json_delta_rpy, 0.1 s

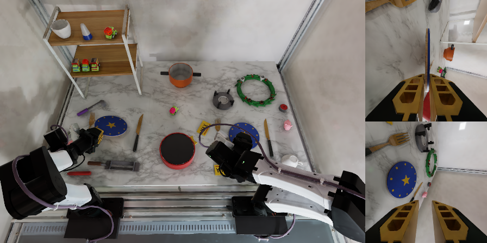R 229 -250 135, 81 -41 -43, 38 -19 90, 21. L 293 329 66, 78 -42 -47, 38 -27 88, 6. Camera -109 -6 850, 50 -1 -86, -1 -100 1

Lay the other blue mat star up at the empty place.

{"right": {"grip": 0.23}, "left": {"position": {"x": -0.2, "y": -0.2, "z": 0.5}, "rotation": {"roll": 0.0, "pitch": 0.1, "yaw": 0.1}, "grip": 0.00}}
